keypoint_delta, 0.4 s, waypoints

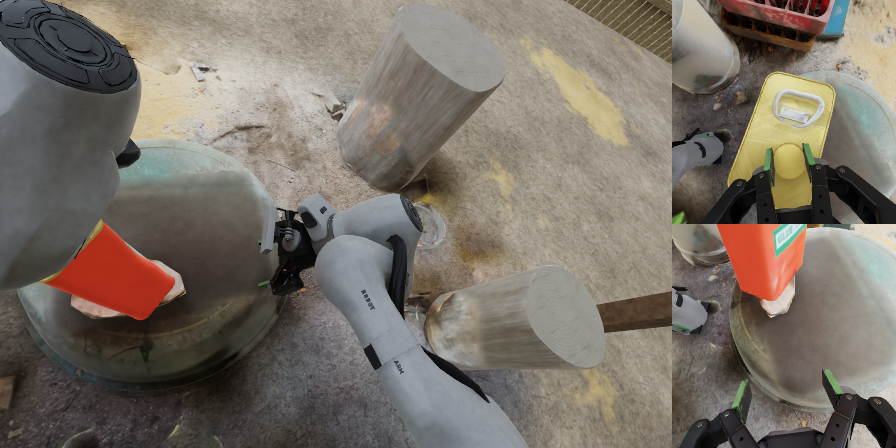R 48 642 208, -59 81 -6, -9 0 100, 88. L -256 477 188, -42 91 2, 6 0 100, 40. Camera 1028, 29 85 44, 95 -32 0

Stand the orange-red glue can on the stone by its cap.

R500500500500500500500500500 L529508496499500486501501515
